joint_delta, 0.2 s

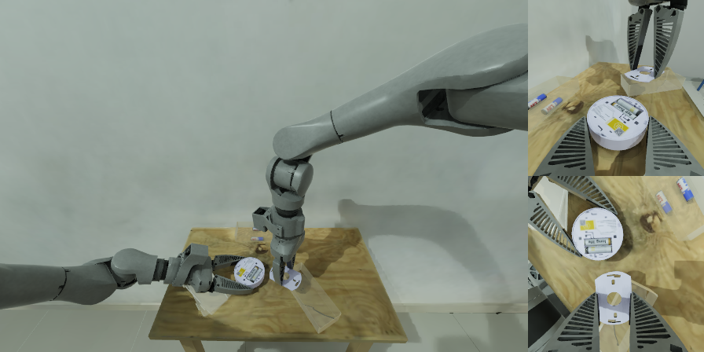R joints 57 -12 -126 -91 134 -58 -21, 420 -25 86, -2 -1 -100, 82 -57 -1, 52. L joints -7 62 113 -78 -58 -35 -36, 455 96 27, 21 -88 -42, -97 -24 1, 98. Base. Camera 46 27 658, 84 1 -54, 0 -100 -1

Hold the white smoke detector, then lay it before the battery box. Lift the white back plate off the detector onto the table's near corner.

R524405475396463519496497 L479538507416508546576496
